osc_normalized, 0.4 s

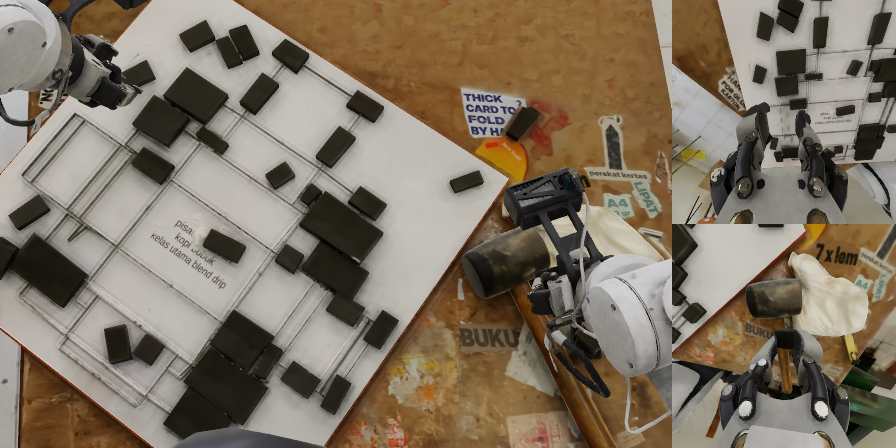R 447 -146 103, 26 22 -94, 65 -76 0, 22. L 475 368 161, 32 -11 -94, -34 -94 0, 34. Camera 184 4 981, 27 10 -96, 35 -94 0

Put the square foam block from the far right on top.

[-0.099, -0.267, -0.016, 0.006, 0.000, 0.156, 0.81, 0.000, 0.000, 0.000, 0.000, 0.000, 0.000, 0.43]
